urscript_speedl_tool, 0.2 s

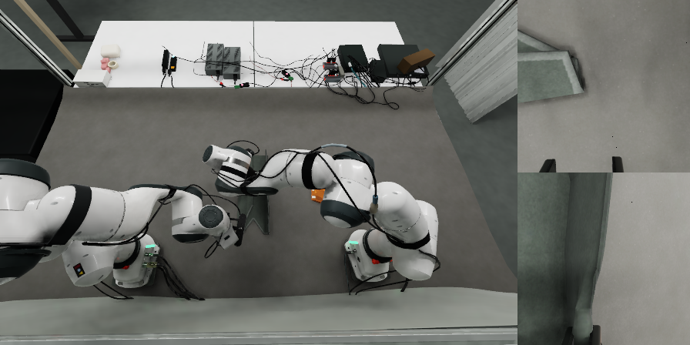R 30 975 369, 60 80 -1, 80 -60 6, 12. L -133 977 127, 0 100 0, -16 0 -99, 39. Camera 1060, 2 92 39, 100 -2 0

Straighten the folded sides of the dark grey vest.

speedl(in_tool([-0.001, -0.063, 0.021, -0.24, 0.00, 0.02]), a=5) # right
rq_move(255) # right
speedl(in_tool([-0.002, 0.000, 0.001, 0.00, 0.00, 0.00]), a=5) # left
rq_move(140) # left
